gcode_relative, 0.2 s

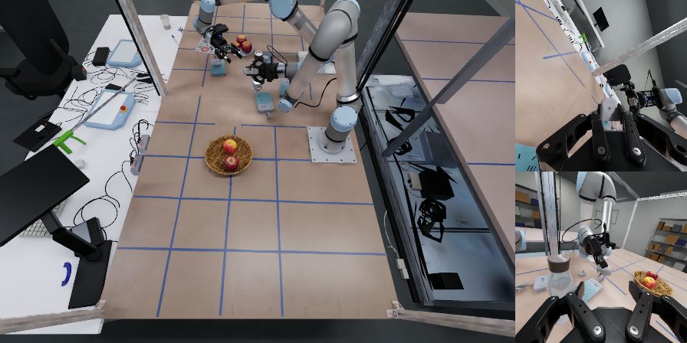R 548 -25 241, -71 66 -25, 63 75 18, 88. L 478 40 221, 94 -25 -24, 9 -49 87, 36. Camera 445 1128 1024, -3 -49 -87, -100 -1 4

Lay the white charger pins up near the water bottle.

T1 G91 G1 X-3.4 Y5.2 Z5.3 A0.7 B0.7 C-2.4 S88.2
T2 G91 G1 X6.4 Y-1.7 Z9.4 A-3.3 B-1.7 C0.6 S0.0
